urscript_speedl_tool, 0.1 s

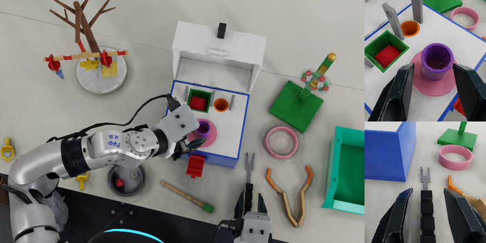R 143 889 121, 11 28 95, 99 -1 -12, 32. L 31 830 250, 71 59 38, 48 -1 -88, 40. Camera 946, 0 95 31, 100 0 0

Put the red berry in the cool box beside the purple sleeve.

speedl(in_tool([0.000, 0.000, 0.000, 0.00, 0.00, 0.00]), a=5) # right
rq_move(154) # right
speedl(in_tool([0.004, 0.004, -0.017, -0.01, -0.02, -0.01]), a=5) # left
rq_move(126) # left
